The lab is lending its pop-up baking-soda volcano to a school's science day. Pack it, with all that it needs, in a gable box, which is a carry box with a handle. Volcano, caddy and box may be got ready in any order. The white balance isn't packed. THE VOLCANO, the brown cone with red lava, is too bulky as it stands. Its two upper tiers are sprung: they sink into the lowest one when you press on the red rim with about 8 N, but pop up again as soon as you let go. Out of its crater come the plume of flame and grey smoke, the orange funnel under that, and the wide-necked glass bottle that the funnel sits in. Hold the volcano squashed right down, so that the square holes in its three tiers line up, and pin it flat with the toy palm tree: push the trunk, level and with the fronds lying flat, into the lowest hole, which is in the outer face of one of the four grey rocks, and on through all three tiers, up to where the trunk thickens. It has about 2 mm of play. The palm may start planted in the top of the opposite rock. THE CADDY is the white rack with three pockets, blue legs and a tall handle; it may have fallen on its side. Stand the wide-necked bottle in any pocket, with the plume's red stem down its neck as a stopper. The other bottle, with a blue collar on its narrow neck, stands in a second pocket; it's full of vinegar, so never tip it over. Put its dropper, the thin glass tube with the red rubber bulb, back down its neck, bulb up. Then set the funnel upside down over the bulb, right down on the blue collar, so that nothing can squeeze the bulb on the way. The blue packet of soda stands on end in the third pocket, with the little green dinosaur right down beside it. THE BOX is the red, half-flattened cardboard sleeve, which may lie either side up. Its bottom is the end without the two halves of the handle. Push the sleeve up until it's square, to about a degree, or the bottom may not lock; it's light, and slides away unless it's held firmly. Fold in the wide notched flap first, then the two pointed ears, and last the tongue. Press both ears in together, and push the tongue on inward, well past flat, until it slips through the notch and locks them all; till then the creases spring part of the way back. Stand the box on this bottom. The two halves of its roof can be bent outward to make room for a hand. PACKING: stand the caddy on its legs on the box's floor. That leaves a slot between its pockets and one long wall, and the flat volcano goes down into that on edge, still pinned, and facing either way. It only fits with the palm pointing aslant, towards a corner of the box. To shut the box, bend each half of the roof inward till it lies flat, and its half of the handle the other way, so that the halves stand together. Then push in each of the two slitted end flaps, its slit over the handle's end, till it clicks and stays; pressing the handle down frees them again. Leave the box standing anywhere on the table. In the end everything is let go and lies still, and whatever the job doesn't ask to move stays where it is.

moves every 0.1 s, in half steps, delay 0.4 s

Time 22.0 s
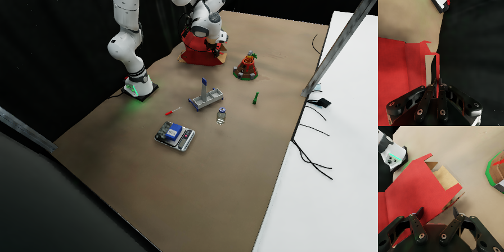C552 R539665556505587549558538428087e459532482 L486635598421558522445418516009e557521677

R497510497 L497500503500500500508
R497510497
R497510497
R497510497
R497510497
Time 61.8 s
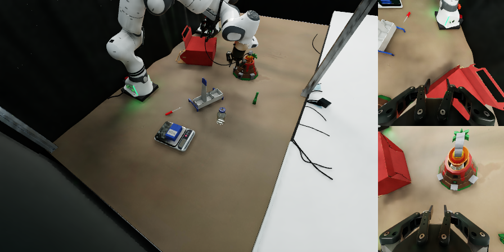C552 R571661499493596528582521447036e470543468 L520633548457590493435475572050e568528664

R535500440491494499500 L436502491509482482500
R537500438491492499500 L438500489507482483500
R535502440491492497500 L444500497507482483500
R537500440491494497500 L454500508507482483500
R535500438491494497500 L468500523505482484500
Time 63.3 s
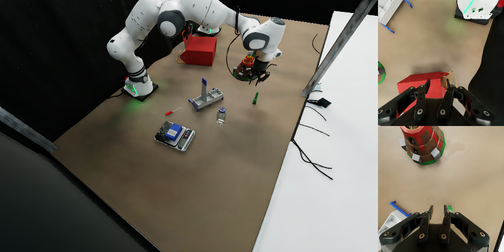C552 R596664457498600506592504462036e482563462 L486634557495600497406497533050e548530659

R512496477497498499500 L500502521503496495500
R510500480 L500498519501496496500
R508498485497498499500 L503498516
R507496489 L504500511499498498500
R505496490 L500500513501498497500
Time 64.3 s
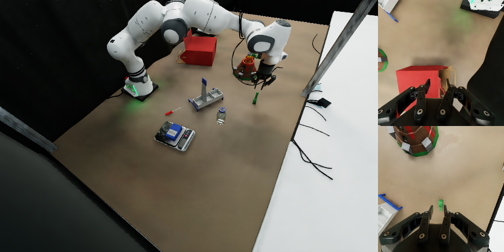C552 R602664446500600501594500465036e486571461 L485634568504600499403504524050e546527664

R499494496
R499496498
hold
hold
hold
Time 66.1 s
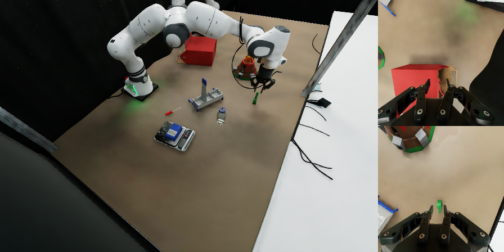C552 R602671446499600500593501462036e487575461 L486642570506600499403506523050e546528662

R502516499 L505516496
R503510501 L503508497499500498460
R503504501 L501504496499500498460
R502500499499500498464 L499502496500500500460
R502502499499502498464 L499502498500500500462
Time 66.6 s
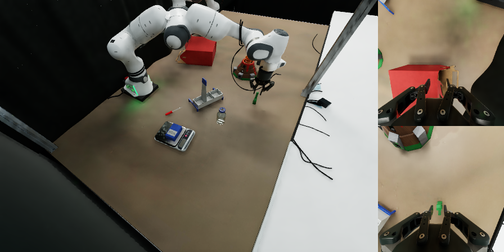C552 R602674446499600500593501462036e488577461 L487645569506600499403506523050e546529661

R500502500500500500467 L499502498500500500471
R500500500500500500478 L499502498500500500481
R500500500502500499487 L499502498500500500490
R500500500502500499487
R500500500500500500487
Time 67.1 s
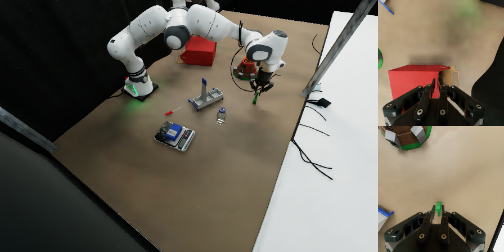C552 R603675446500600500593500462018e488577461 L488646569506600499403506523015e546529661

hold
hold
hold
hold
hold
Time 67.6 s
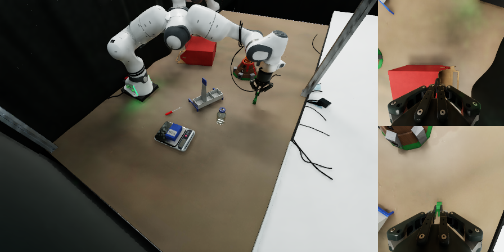C552 R603675446500600500593500462013e488577461 L488646569506600499403506523004e546529660

hold
R500472500 L502480493503502516496
R500444500 L503456489508504531496
R483434506500494500490 L510438486511504541496
R468448510503488501490 L506438492510506537496
R447470511503480501490 L494446496510506537496
R442472508502476499490 L498448492512504538496
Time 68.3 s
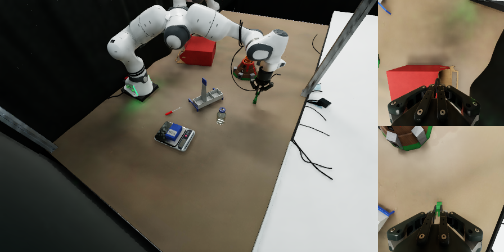C552 R603672445500600499593500462013e487575461 L487644568499600500403499524004e547529661

R435472513501476497490 L504450492512504538496
R433470513501476497490 L500454494512506538496
R434474511500476500490 L494458494512506538496
R436476510500474500490 L498456492512506538496
R439482513501474497490 L501458489512504538496
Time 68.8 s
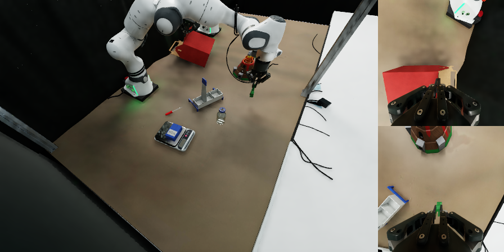C552 R592659447499600500597501477013e479558460 L489630564465593510410464526004e555527663

R439486513501476497490 L499462492512504538496
R439490511502478499490 L499468492512506538496
R441492513502478499490 L503472489514506537496
R441498513502478499490 L505474488514506537496
R439502511502478499490 L505476488512504538496
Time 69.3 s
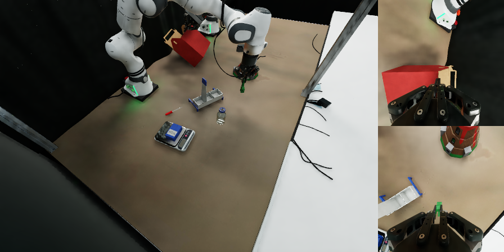C552 R578653450500600500600500498013e467542460 L489622561439577520427436524004e563530659

R441506513502480499490 L506484492512502538496
R443508512501480497490 L506492494514502537496
R443512512499478498490 L509502495514502537497
R443514512499480498490 L510508493512502538496
R445514511502480499490 L522510491508500525496
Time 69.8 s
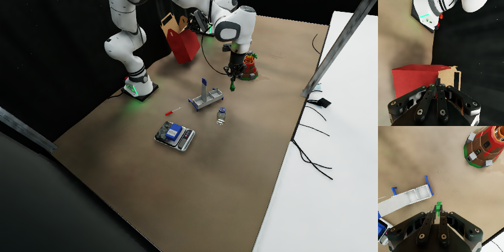C552 R560651453499600500598501521013e454532463 L491617558417546531456411516004e575543647

R444514510502480499490 L534512487504500511496
R452512507502482499490 L543508484
R459510509501484497490 L544510486
R471506507501490497490 L547518483
R478506505499494498490 L547516483
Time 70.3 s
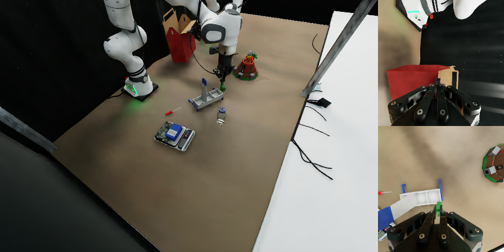C552 R547654456499600500593501538013e446526467 L494621556408518535483402506004e585557639

R492502502 L547514483
L541512485
L526504490
L520502491
L518502492
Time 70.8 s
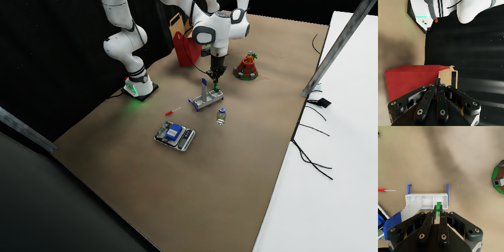C552 R537657457500600500587500549013e440523471 L507628551408518535483402506004e588565636

L522502491
L515498493
L511496494
L509496495
L513498494
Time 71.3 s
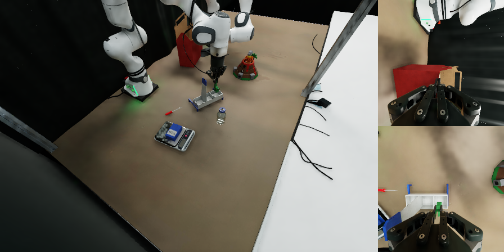C552 R537657457500600500587500549013e440523471 L514632548408518535483402506004e589570634

L513500494
L513500494
L511502496
L508500498
hold
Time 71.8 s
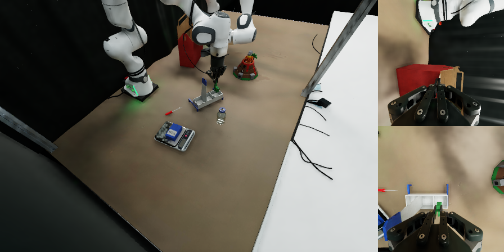C552 R537656457500600500587500549013e440523471 L517633547408517535484401505004e590573633

hold
hold
R496512501 L502500499499500498536
R492524502 L500500500499500498536
R492532501 L500498500500500500535
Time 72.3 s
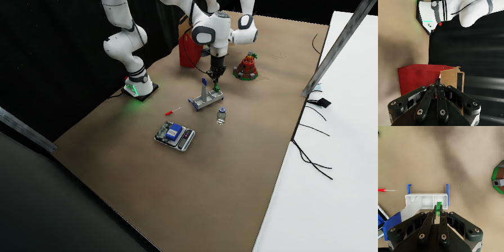C552 R537656457500600500587500549013e440523471 L519634547408517535484401505004e590575633

R495530497 L498492501499500503526
R496526493 L524486484494500487517
R492526494 L549482470489500472508
R489526493 L564478463488498462535
R487524492 L556484471489496466534
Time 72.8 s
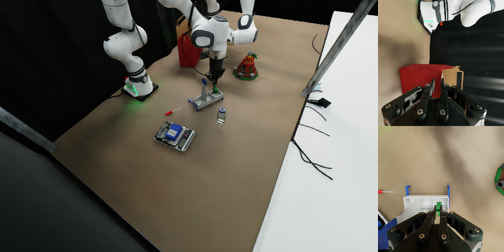C552 R536660458500600500587500549013e441523470 L519635547408518535483402506023e590575633

R494520494 L552506479493484473534
R499518496 L556512484496474474525
R502510499 L558510492496472476517
R502504499 L554506491496472476507
L551508488496472476500
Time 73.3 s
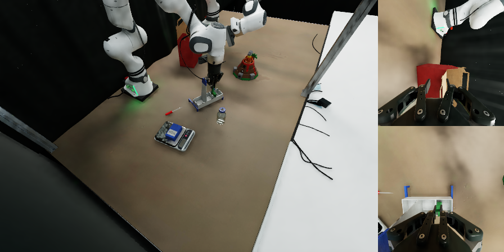C552 R533667456500600500587500549013e443525467 L532631539415544529458410513054e587566635

L551512490496472474500
L554508491496472474500
L555508489498472473500
L553512489503472476500
L555512489507472475500
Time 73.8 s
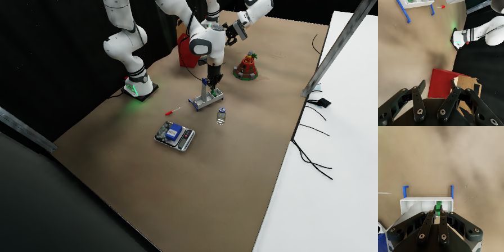C552 R533669456501600500587499549013e444525466 L546633535422562509438422504075e587552644

L555510489507472475500
L555508489506472473500
L555510489507472475500
L555512489507474475500
L555510489509474476500
